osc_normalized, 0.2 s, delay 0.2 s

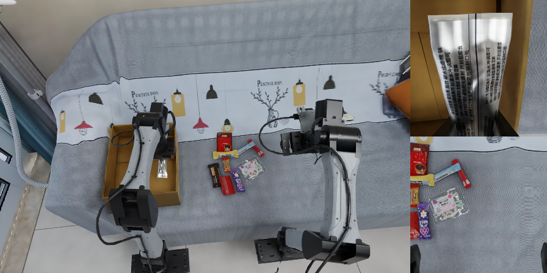R 273 -271 303, 48 1 -88, 2 -100 -1, 98. L 342 185 178, 6 3 -100, -5 -100 -4, 26. Camera -89 48 985, 53 -3 -85, -10 -99 -3

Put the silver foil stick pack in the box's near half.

[0.000, 0.000, 0.000, 0.000, 0.000, 0.000, -1.00, -0.013, 0.171, -0.042, 0.026, 0.049, 0.029, 0.54]
